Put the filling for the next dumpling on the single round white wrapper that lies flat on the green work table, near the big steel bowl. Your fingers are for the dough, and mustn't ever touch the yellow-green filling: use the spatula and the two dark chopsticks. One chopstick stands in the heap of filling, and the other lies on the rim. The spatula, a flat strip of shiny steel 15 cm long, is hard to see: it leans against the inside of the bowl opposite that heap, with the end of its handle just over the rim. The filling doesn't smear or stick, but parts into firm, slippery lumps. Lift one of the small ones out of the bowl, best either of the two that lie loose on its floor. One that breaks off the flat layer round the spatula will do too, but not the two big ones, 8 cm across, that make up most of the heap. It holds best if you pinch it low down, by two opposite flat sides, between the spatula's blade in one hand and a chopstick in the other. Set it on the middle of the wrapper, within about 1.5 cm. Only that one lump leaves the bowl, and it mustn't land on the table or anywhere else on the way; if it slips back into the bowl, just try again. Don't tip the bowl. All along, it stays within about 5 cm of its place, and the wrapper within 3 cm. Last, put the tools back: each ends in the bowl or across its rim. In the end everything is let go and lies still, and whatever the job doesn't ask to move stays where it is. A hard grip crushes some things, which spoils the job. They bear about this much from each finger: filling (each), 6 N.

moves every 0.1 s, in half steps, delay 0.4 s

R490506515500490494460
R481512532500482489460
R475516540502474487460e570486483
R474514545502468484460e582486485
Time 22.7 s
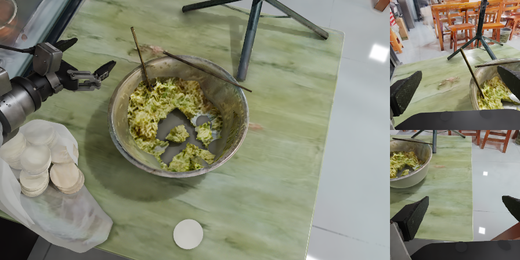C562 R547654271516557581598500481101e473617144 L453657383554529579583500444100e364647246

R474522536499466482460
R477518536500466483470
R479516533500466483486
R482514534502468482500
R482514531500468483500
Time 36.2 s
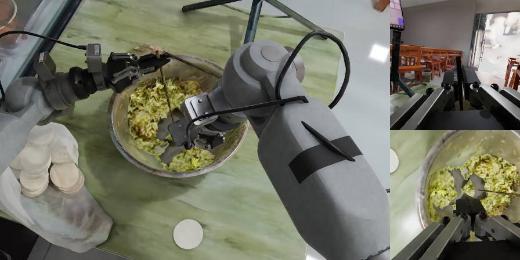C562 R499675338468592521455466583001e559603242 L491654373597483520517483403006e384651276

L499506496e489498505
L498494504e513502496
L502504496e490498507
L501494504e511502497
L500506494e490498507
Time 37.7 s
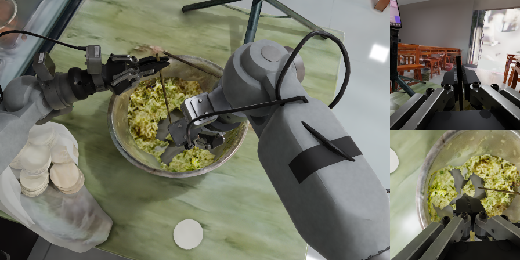C562 R499675338468592521455466583001e559603242 L491654372597484519516484403006e385651275

L500494503e511502497
L499506496e489498505
L498494504e511502497
L500506497e490498507
L501494504e513502496
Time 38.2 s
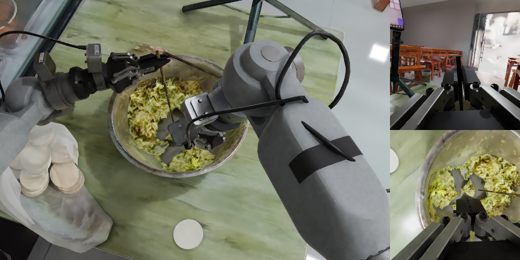C562 R499675338468592521455466583001e559603242 L491653372597483519517483403006e384651276

L502506496e490498507
L498496504e511502497
L499506496e489498505
L500496503e513502496
L502506496e490498507
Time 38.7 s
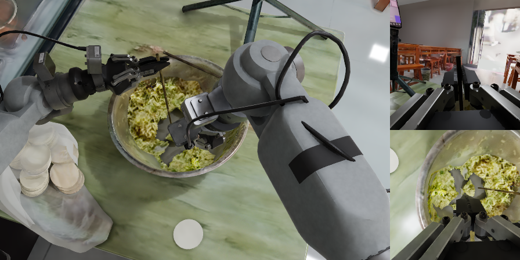C562 R499675338468592521455466583001e559603242 L491654372597484519516484403006e385651275

L500494503e511502497
L499506496e489498505
L498494504e511502497
L502506496e490498507
L501494504e511502497
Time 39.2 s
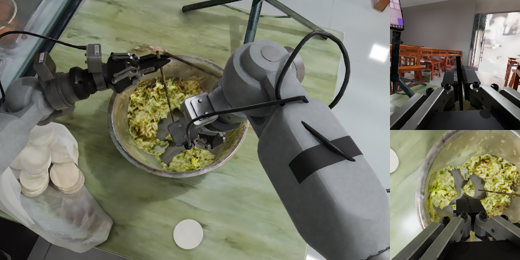C562 R499675338468592521455466583001e559603242 L491653372597483519517483403006e384651275

L500506497e490498507
L498494504e513502496
L500506497e490498507
L500496503e511502497
L502506496e489498505
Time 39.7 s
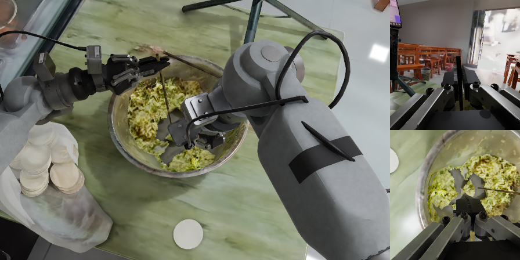C562 R499675338468592521455466583001e559603242 L491654372597483519517483403006e384651275

L500496503e513502496
L499506496e489498505
L498494504e511502497
L500506497e490498507
L500494503e513502496
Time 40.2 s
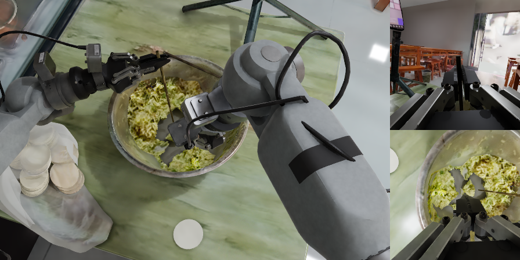C562 R499675338468592521455466583001e559603242 L491653372597483519517483403006e384651276

L502506496e489498505
L500494506
L500506494
L501500499
hold
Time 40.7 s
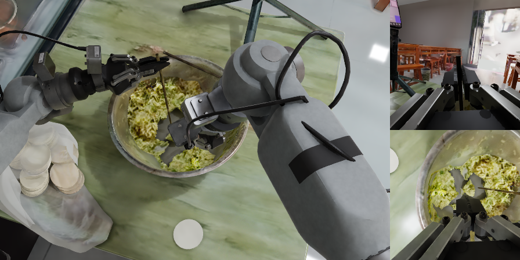C562 R499675338468592521455466583001e559603242 L491654372597484519516484403006e385651275

hold
hold
hold
hold
hold
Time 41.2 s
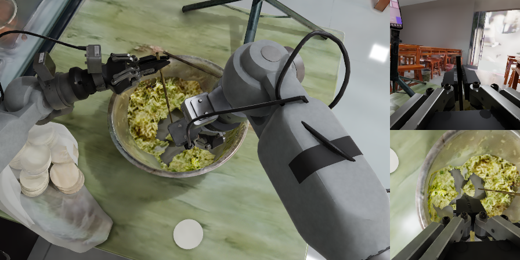C562 R499675338468592521455466583001e559603242 L491654372597483519517483403006e383651276

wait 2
L498498504503502500495e521502499
L496502507504504499495e570506492
L494512506500504497495e608504485
L496516504493502496495e594500485
L494508508494498497495e544498494
L496500507
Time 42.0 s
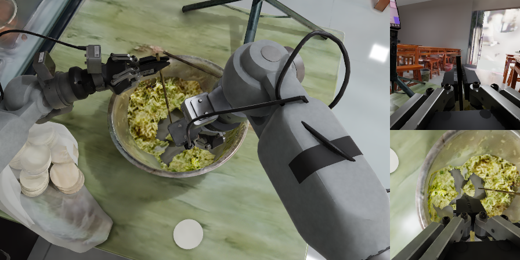C562 R499675338468592521455466583001e559603242 L491654372597484517515486402006e385651276

hold
hold
hold
hold
hold
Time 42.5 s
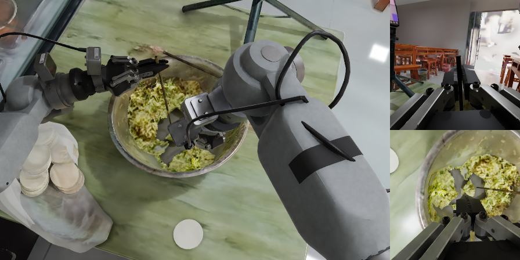C562 R499675338468592521455466583001e559603242 L490656372597483516513484402006e400652274

hold
R496512504
R494526508
R496536507 L503516497e469502508
R497540503 L504530493e462500512
R497528503 L506538486
R497518503e500492508 L504524490
R497508506e501488513 L503508492e467500506
R500502508 L504504490e456500506
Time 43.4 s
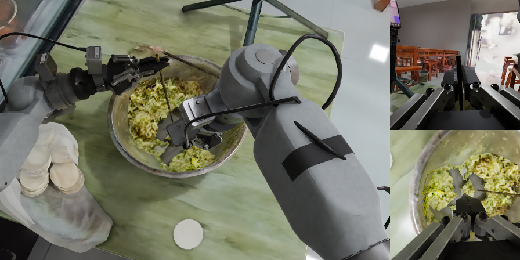C562 R498679340468592522455465582001e558604243 L490657372597482516514484402006e398652274

R495500513 L507510482
R494500511 L509504483
R498498507 L504498490e467498506
R498494504 L502496493e457496513
R500486503 L502494490
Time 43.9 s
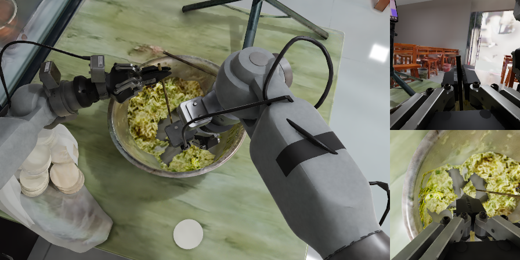C562 R497683342468592521455466583001e557604245 L491661370597483516513483402006e390652276

R500478503 L502486493
R498466504e510476504 L502472496e466494508
R498458504e511472506 L500464494e454494510
R500450506 L502458487
R500446503 L502450487
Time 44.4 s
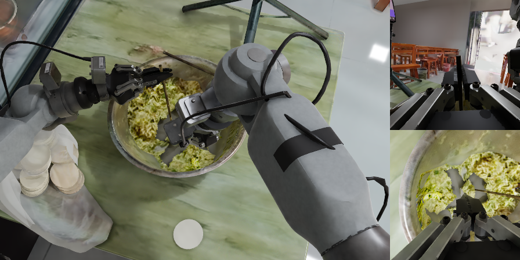C562 R496682342468593520455467583001e557603247 L492659369597483516513484402006e384651277

R498440507 L500444492
R497436508 L497442494e463492508
R498438507e511460509 L497444494e459490512
R498442507e513456507 L502450487
R503452506 L503456489
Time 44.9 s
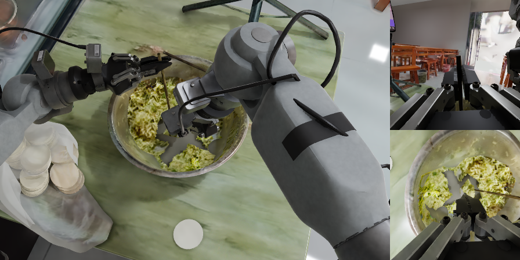C562 R496671342468593520455467583001e559598248 L492649369597483516513483402006e378650277

R500458506 L502462490
R498474504 L499480493
R500488506e504484502 L499494496e486496505
R500496503e503488500 L500504497e489496505
R501496501 L503504494
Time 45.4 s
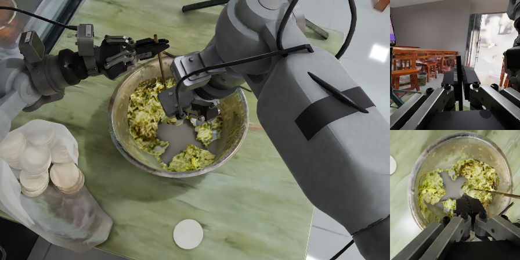C562 R496658343468593520455467583001e561590249 L492636368597483516513484402006e372649278

R500496503 L502502496
R500496503 L502502496
hold
hold
hold
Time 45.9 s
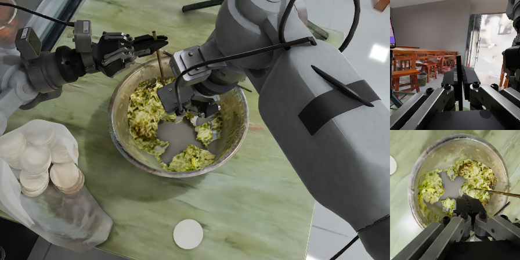C562 R496656343468593520455466583001e562588250 L491634368597483516513484402006e372649278

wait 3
L501498499e521508491
L503494500501500499495e567520469
L503492503e602524453
L497496508e587516461
L493498510e540506481
L494498508
L497500506
L498500504
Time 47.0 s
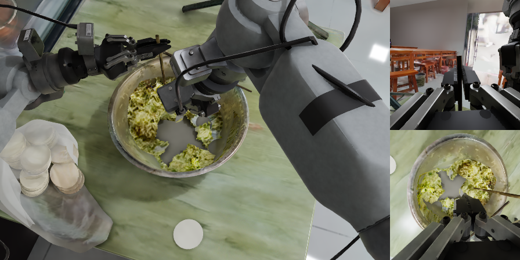C562 R496656344468592521455466583001e562588250 L492634366598483514512485402006e382652273

L498500504
hold
R497502497499506499500
R493502496499512499500
R487502493500516500500
R485504493500520500500e507486493
R490504493500512500500e507482496
R493502493500508500500
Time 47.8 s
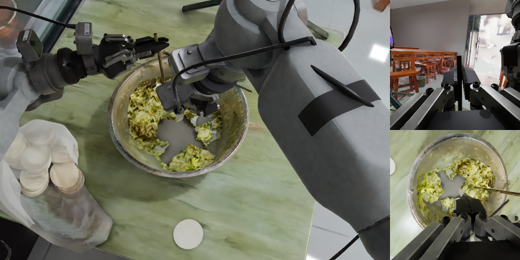C562 R495656344469593522458466584001e562588250 L492634367597482515513484402006e387652271

R493502496500514500500
R489502494500512500500
R487504493500510500500
R489504494500512500500
R493504496500508500500e501492501
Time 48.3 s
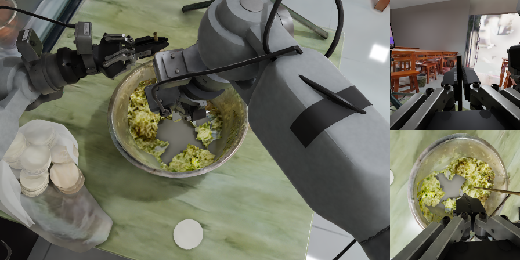C562 R493656343472592526469466589001e563586249 L492634367597482516513484402006e387652271

R497504497e501490501
R503502497
hold
hold
hold
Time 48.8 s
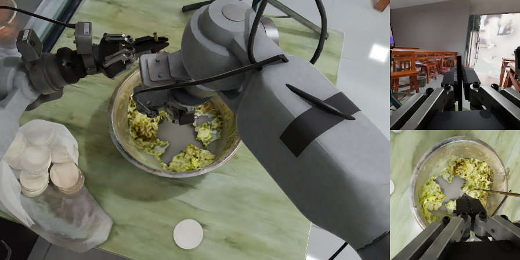C562 R490656342475592529478465591001e563586248 L492634367597482516513484402006e387652271

hold
R500494489 L502490487
R501486477499500499500 L501482475
R502478462499498496500 L501476458500500497495e457498478
R502472453502498496500 L501474449e443496475
R503474445 L503480434501502499495
R503476439502498496500 L503476431503502494495
R501480438 L503480431e450492465
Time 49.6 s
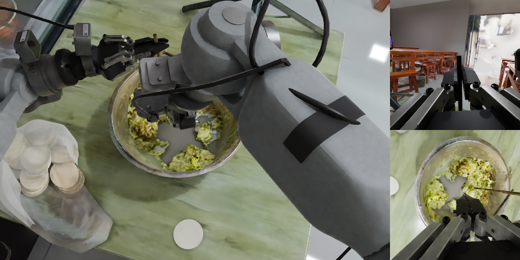C562 R491654339476593528478467592001e564584246 L492632365597482516513484402006e385652268

R501484438503498494500 L504484432502500496495e436488470
R503490436e515478449 L505494424
R500492434e514478448 L506496425500502497495
R503496436502498496500 L503496428502500496495e453484468
R503498436 L503496428e444480476
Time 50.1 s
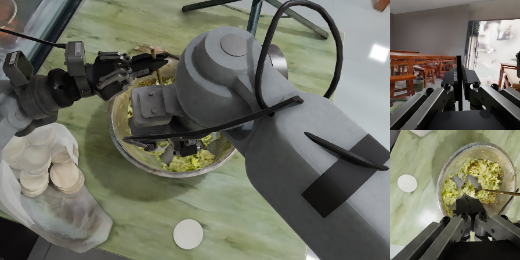C562 R492649324479593529477467591001e568581235 L492626350596478517513484402006e375651259

R500502434502498496500 L505504424501504499495
R503504434 L505502427502502496495
R501512435503498497500 L503512431e464482471
R503520436 L502516432499500496495e459480478
R501532441500496497500 L503530434500498497495
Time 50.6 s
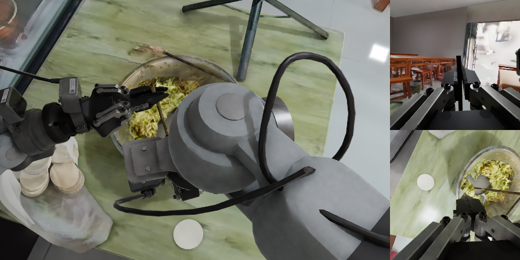C562 R494648308482594529476467591001e571577222 L493626333596476517513485402006e364648251

R504540444500494497500 L503538439500494497495
R504548452499492499500 L503550451499492499495e482484470
R505554459497492500500 L504558458497492500495e479486484
R505560470499492501500 L504564463497494503495
R505564476499494501500 L502568473496492501495
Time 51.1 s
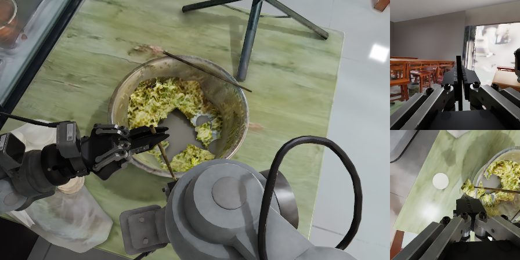C562 R496653292485594531473466590001e572576206 L494630317594472518515486402006e358644242

R506562483499494501500 L502564482497492500495
R505556487 L502560484e497502508
R502536493e497518497 L500538492499498501495e487502521
R500530494500498500500e497518497 L502530490500498503495
R500528497 L500528492
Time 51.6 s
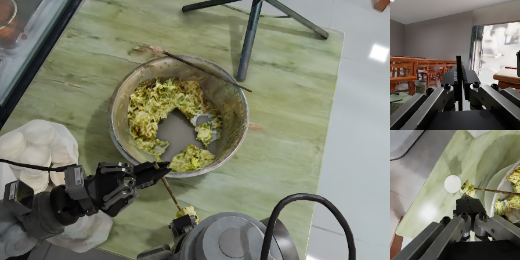C562 R497667285483594530467466588001e570576198 L494644310592472526523485404006e357642236

R502528496499498499500 L500530494500498500495
R500520497 L500520494
R500516497 L502514496e494502514
R500516497500498500500 L500514497500498500495e493502515
R500516497 L500516494
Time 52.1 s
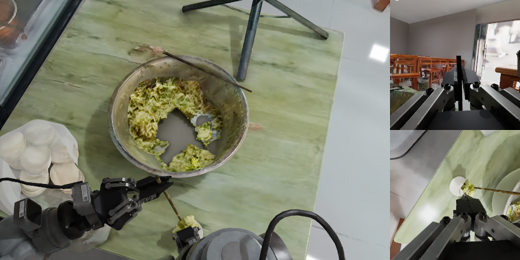C562 R498676283482594529465466587001e570579197 L494653308592473529526485405006e357642237

R500516497 L500514494
R499516499500498503500 L499514496
R500516497 L499514496500498500495
R501510499 L502508496
R501504499 Le497500508
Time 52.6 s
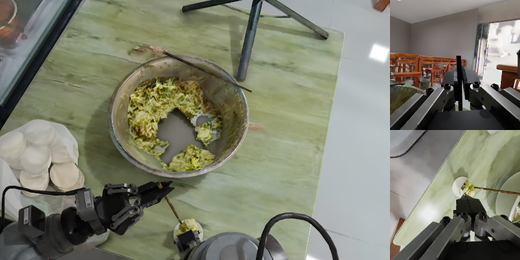C562 R499680282483594529464466587001e570580197 L495657307591473531527484405006e357643238

Le494500511
L500498494
L500500497
hold
L497498506e507502493
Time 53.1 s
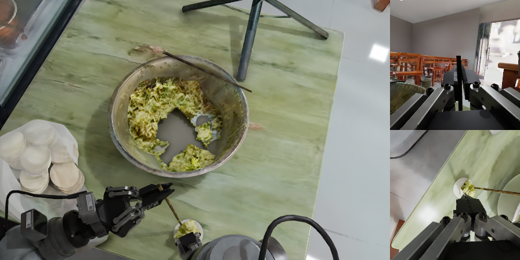C562 R499682282481594529464466587001e570581197 L495659307591473532529484406006e358643238

L494498522e532504472
L488500539e551506454
L482504539e545504463
L485506525e520502483
L494506511
L497502506
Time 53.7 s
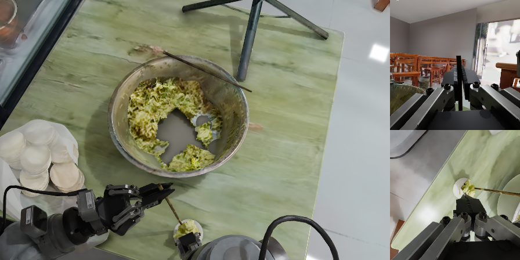C562 R499682282481594529464466587001e570581197 L495659307592473530526485405006e360643236

L498502504
L498502504
L498502504
L498502504
hold
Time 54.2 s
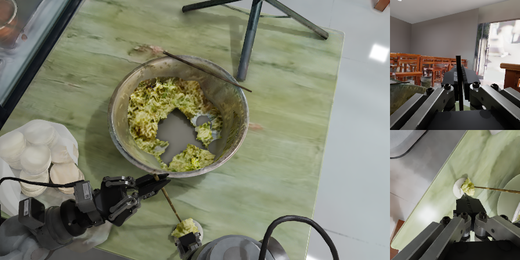C562 R499682282481594529464466587001e570580196 L493659312591473531528485405006e364644232

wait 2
R503490489 L498470507
R508478479 L497442514
R506476480 L495432513e458494526
R502444493 L493416515e447490534
R500412497 L497396511
R499398523 L495380530501494499495
R498400538 L490388545497488500495e474494519
R499422542 L487420556497488500495e475498532
R501444538 L490450556499490501495
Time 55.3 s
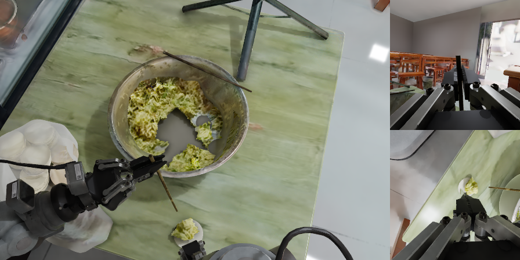C562 R500674277481594527464468588001e569576191 L492646316591474532529483406006e358642235

R499456531 L489470563496486504495
R502472523e502512517 L491478539499490501495e491502525
R502478526e504514521 L491484542496488501495e492504527
R499480528 L492498555491484505495
R501474538 L489494566493482504495
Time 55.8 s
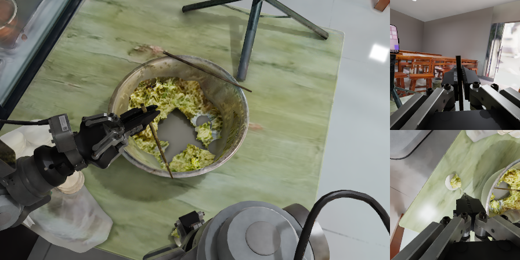C562 R500655284481594528463467587001e570574193 L489628330588478543539480410006e354642239

R502482526 L493492539497490500495e502506523
R502488528 L491494542496488501495e501506527
R501490535 L490502556493482507495
R502488542 L490496565491480505495
R506492541501498501500 L486492566491478503495e522514529
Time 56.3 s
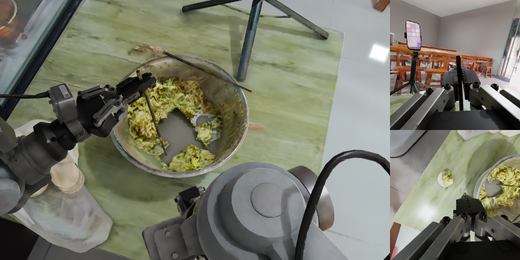C562 R500650290481594528463466587001e571576200 L486626344582484556551476418006e356644243

R508494540503498503500 L483496569491476505495e518512539
R509496536 L492496555493482507495
R508496537504498504500 L492494555493482504495
R509498538503496506500 L486496563490478504495e530514540
R511498531 L486498555493480504495e517508550
